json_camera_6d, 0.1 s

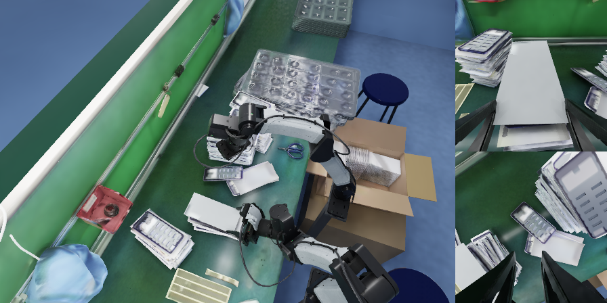R 0 4 1022, -24 34 91, 77 -51 39, 33. L 25 237 992, -87 -10 47, 37 -78 51, 84. Camera 1075, 0 -56 -83
{"right": {"position": [0.000, 0.004, 1.022], "rotation": [-0.595, -0.790, 0.144, 0.768, -0.506, 0.393], "gripper": 0.033}, "left": {"position": [0.025, 0.237, 0.992], "rotation": [-0.319, -0.618, -0.719, 0.365, -0.780, 0.508], "gripper": 0.084}}

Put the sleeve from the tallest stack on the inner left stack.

{"right": {"position": [0.000, 0.004, 1.022], "rotation": [-0.595, -0.791, 0.145, 0.768, -0.506, 0.393], "gripper": 0.034}, "left": {"position": [0.027, 0.251, 1.005], "rotation": [-0.341, -0.610, -0.716, 0.365, -0.787, 0.497], "gripper": 0.078}}
